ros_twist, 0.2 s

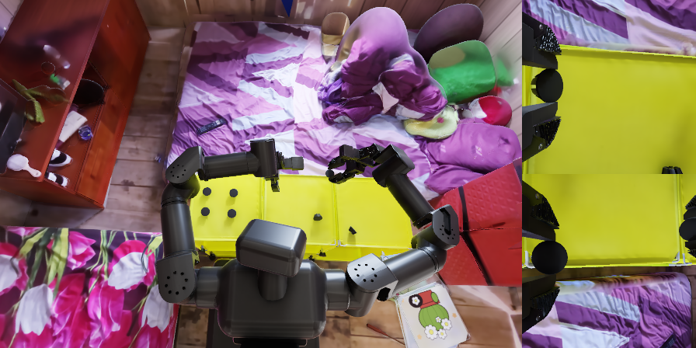R 468 -272 71, 0 53 -85, 100 -2 -1, 40. L 424 -34 73, 1 -19 -98, -100 -4 -1, 39. Camera 14 34 1181, 37 0 -93, 2 -100 1

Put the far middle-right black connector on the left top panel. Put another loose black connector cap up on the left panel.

right_twist: {linear: {x: -0.122, y: 0.264, z: 0.012}, angular: {x: -0.01, y: -0.02, z: -0.01}}
right_gripper: {position: 0.000}
left_twist: {linear: {x: -0.037, y: 0.190, z: 0.029}, angular: {x: -0.64, y: 0.00, z: -0.06}}
left_gripper: {position: 0.000}
